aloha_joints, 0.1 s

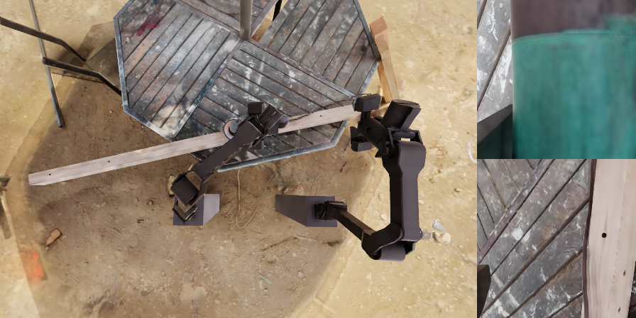R joints -4 73 77 -50 0 73, 350 -332 267, 70 -4 -72, -70 -24 -67, 82. L joints -46 112 94 -42 -18 48, 381 3 135, 56 -11 -82, -83 -5 -56, 57. Camera 81 73 866, 19 1 -98, 1 -100 -1
[-0.795, 1.955, 1.645, -0.737, -0.322, 0.845, 0.66, -0.065, 1.272, 1.343, -0.869, -0.003, 1.277, 0.95]

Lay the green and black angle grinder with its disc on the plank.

[-0.795, 1.958, 1.641, -0.731, -0.322, 0.845, 0.19, -0.065, 1.272, 1.343, -0.869, -0.003, 1.277, 0.97]
